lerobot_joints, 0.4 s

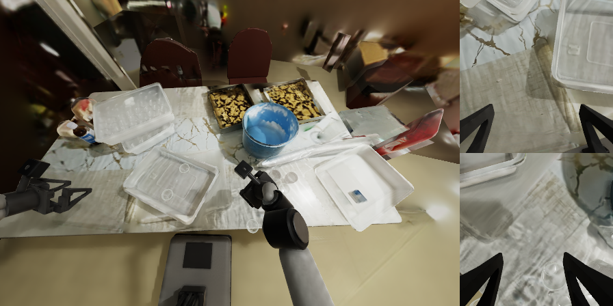R joints 11 60 12 -128 6 51 -59, 480 -304 133, 32 35 -88, 75 -66 1, 61. L joints 15 39 24 -146 31 89 -18, 452 285 187, 51 -14 -85, -26 -97 0, 89. Torso joints 669. Base. Camera 371 -246 621, 45 3 -89, 2 -100 -2
{"right_j1.pos": 11.4, "right_j2.pos": 59.7, "right_j3.pos": 11.9, "right_j4.pos": -127.7, "right_j5.pos": 6.4, "right_j6.pos": 51.0, "right_j7.pos": -58.7, "right_grip.pos": 68, "left_j1.pos": 14.9, "left_j2.pos": 39.1, "left_j3.pos": 23.9, "left_j4.pos": -146.2, "left_j5.pos": 30.5, "left_j6.pos": 89.1, "left_j7.pos": -18.5, "left_grip.pos": 99, "t1.pos": 668.8, "forward.pos": 0.0, "left.pos": 0.0, "turn_left.pos": 0.0}

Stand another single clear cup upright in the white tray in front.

{"right_j1.pos": 13.1, "right_j2.pos": 62.0, "right_j3.pos": 17.5, "right_j4.pos": -119.7, "right_j5.pos": 7.7, "right_j6.pos": 44.0, "right_j7.pos": -62.6, "right_grip.pos": 69, "left_j1.pos": 14.9, "left_j2.pos": 39.1, "left_j3.pos": 23.9, "left_j4.pos": -146.2, "left_j5.pos": 30.5, "left_j6.pos": 89.1, "left_j7.pos": -18.5, "left_grip.pos": 100, "t1.pos": 668.8, "forward.pos": 0.0, "left.pos": 0.0, "turn_left.pos": 0.0}
